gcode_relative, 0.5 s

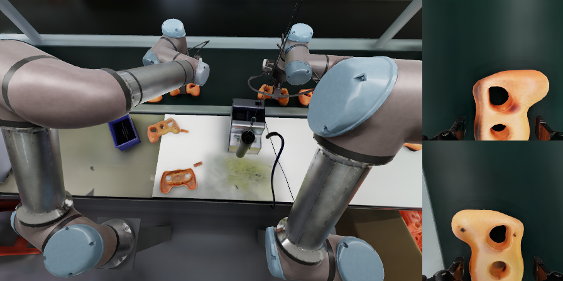R 662 -267 15, 0 0 -100, 97 -23 0, 88. L 683 159 12, 0 0 -100, -100 0 0, 87. Camera 78 -3 757, 40 3 -92, 4 -100 -2

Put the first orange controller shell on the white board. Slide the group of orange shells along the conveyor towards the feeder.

T1 G91 G1 X0.0 Y0.0 Z5.9 A-0.1 B-0.2 C0.0 S24.1
T2 G91 G1 X0.1 Y0.1 Z6.1 A0.0 B0.0 C0.0 S24.8
